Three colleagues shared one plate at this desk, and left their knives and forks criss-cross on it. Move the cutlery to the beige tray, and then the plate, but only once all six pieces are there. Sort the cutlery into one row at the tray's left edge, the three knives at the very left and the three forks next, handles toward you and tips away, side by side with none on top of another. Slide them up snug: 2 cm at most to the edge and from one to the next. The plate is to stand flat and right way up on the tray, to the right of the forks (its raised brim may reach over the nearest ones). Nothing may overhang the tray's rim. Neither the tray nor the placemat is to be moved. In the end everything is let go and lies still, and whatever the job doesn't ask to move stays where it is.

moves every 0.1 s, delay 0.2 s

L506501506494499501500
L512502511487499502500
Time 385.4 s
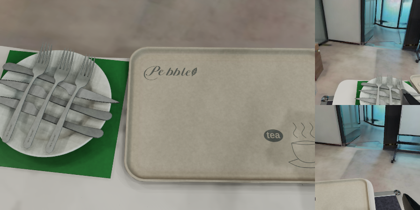C564 R576613295509508599599505491088 L426611295514503599599495486088

L520499521477496504500
L527500529468494506500
L533505534460493506500
L535509535455492506500
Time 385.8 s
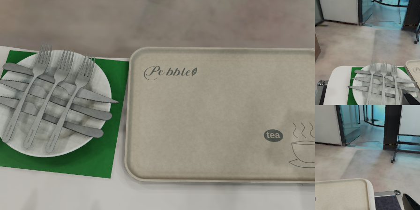C564 R576613295509508599599505491088 L437613303515535593599496486088

L534511530456492505500
L531512525457493505500
L521511515467495504500
L514508506475496502500
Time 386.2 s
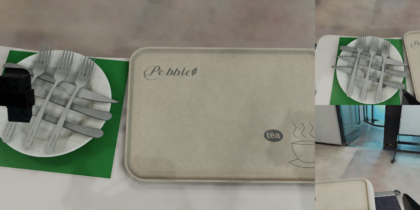C564 R576613295509508599599505491088 L452615318504580560600498496088

L505504499487497501500
L500502497494498501500
L498500497
L499499499
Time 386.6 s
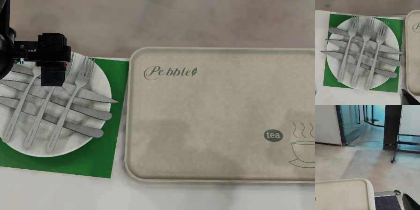C564 R576613295509508599599505491088 L455617320501591542600499499088

L498499498
L498499499
L498499499
hold
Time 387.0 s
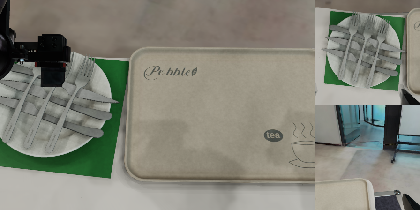C564 R576613295509508599599505491088 L455617320501591541600499500088

hold
hold
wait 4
L495513508500504500466
L491527516499509499466
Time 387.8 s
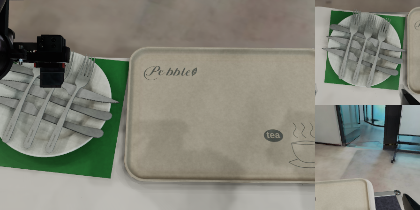C564 R576613295509508599599505491088 L455617319500591541600499500088

L484549527496515500460
L481563534495520500462
L483557531496519500474
L489543525498517500490
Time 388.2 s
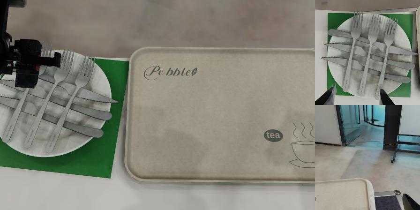C564 R576613295509508599599505491088 L448633328505593536599499487030

L497522514500511499500
L503508505501506499500
L504500502501503499500
L503501500
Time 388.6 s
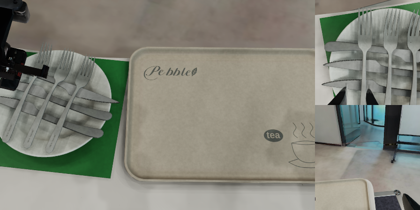C564 R576613295509508599599505491088 L443644334509594533597500475020

L503501499
L503501499
L502501500
hold
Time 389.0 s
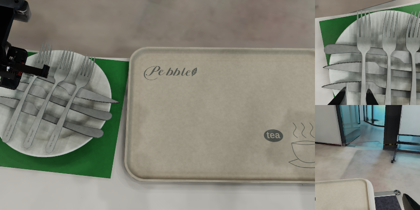C564 R576613295509508599599505491088 L444644334509594534597500474020

hold
hold
L501509500
L501516500
L501530500
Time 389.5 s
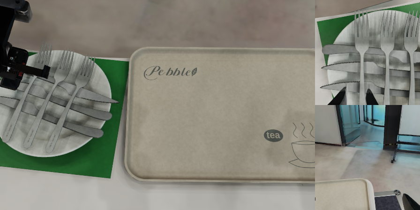C564 R576613295509508599599505491088 L444645334510594534596499473020

L501538501
L501531501
L501519502
L501508503
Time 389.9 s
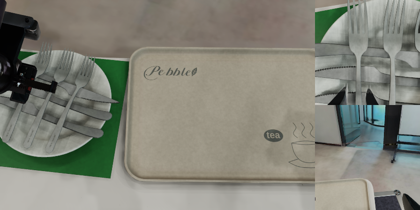C564 R576613295509508599599505491088 L444658333510594532596499473020

L501505501
L500503500
L500502499
L500501498
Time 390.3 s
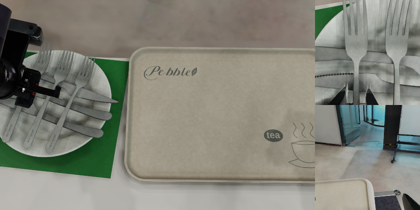C564 R576613295509508599599505491088 L445659334510594534596499473020

L500501498
L500501499499500500479
L499501499499500500479
L499500499499500500493
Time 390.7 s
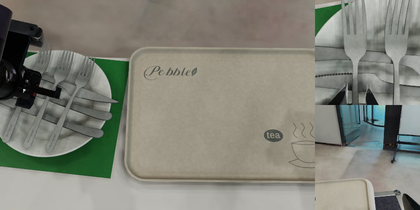C564 R576613295509508599599505491088 L445660334510594533596499473014

L500500499499500500494
L500501499499501500494
L500501500500500500494
hold
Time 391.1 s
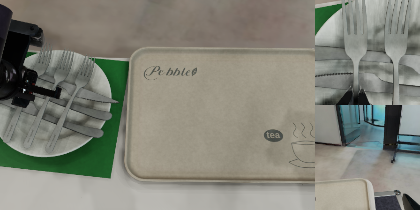C564 R576613295509508599599505491088 L445660334510594533596499473006

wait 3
L500493500
L500485499
L501474499
L502465502
L514471500501499500494
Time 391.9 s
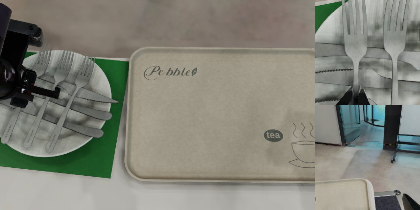C564 R576613295509508599599505491088 L445656333510594532596499473006

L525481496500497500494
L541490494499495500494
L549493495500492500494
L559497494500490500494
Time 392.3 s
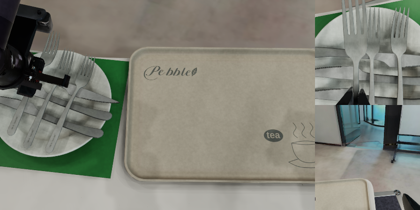C564 R576613295509508599599505491088 L455648333510594532596498474006

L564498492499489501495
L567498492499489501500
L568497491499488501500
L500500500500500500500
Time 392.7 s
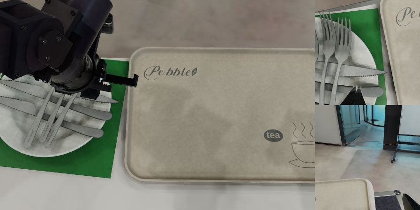C564 R576613295509508599599505491088 L482648330508595532598498482000

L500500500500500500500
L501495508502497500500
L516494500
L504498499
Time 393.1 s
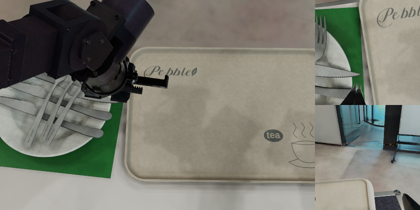C564 R576613295509508599599505491088 L488648330507595531599498485000

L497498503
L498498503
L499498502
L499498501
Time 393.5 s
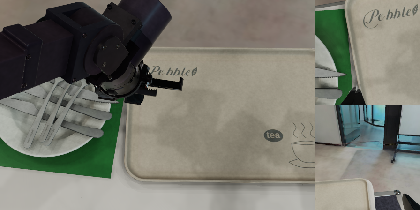C564 R576613295509508599599505491088 L490648329508595531599497484000

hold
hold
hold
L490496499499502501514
